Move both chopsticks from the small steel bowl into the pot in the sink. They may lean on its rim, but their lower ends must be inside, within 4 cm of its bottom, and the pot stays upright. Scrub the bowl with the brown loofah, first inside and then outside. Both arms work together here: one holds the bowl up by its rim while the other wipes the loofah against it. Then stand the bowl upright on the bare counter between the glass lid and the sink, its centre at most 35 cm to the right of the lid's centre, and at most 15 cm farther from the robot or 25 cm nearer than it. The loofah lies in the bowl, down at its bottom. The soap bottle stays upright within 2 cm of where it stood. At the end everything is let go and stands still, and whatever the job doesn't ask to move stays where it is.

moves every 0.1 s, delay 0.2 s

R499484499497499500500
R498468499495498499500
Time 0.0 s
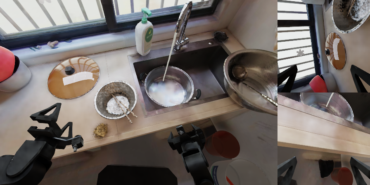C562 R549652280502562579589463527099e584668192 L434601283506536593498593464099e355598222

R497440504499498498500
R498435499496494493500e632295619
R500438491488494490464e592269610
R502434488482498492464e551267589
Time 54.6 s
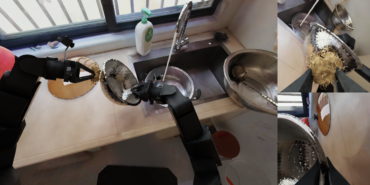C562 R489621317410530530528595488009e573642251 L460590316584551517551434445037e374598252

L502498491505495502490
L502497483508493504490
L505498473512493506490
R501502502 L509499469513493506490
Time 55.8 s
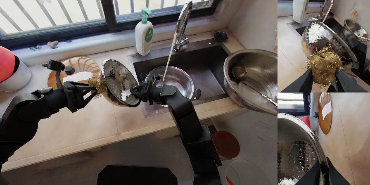C562 R488620316409530530528596489009e573642251 L463588301569545557572457446037e367597243

R501502501 L496502511493504499490
R501502501 L493502517490504498490
L492500519492502497490
L492498518493501497490
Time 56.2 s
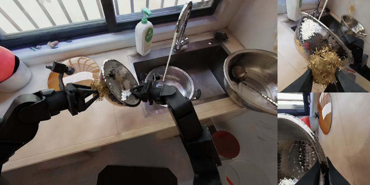C562 R488620316409530530528595489009e573642251 L464589299573547550569456442037e367597244

L492499516493501498490
L494499516494501498490
L494499515495501497490
L494499514495501497490
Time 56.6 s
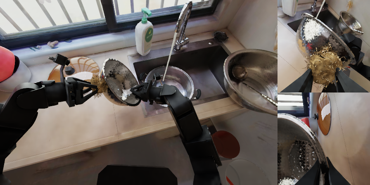C562 R489621317410530530528595488009e573642251 L463589303576550542565451441037e368598245

R500498499 L494498514495501498490
R500498499 L495498512495500498490
R500498499 L497499510496499498490
R500498499 L497498507
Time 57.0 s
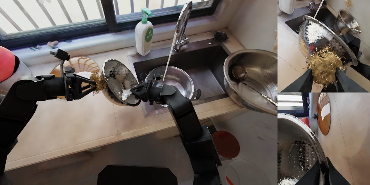C562 R489621317410530530528595488009e573642251 L462589306578551536561447442037e369598245

L498498505
L498498504
L500500500500500500490
hold
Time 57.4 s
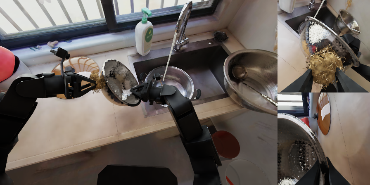C562 R489621317410530530528595488009e573642251 L462589307578551536561446442037e369598246

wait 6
R500499500501500499491 L487494497499499502490
R500499500502499497491 L475488494499499504490
R500501505504498491491 L462486494498496508490
R502505512506499485491 L456487497497493510490
